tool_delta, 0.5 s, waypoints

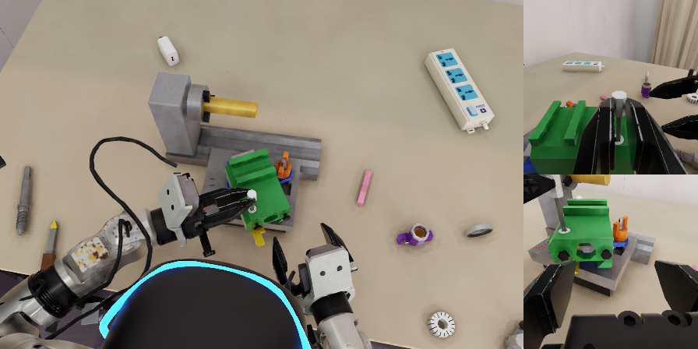R 57 595 207, -29 21 93, 96 1 29, 70. L -22 547 247, 94 0 35, 35 2 -94, 11. Camera 710, 0 89 46, 100 0 0

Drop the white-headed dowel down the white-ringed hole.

R500500500500500500501 L492500500500500500489
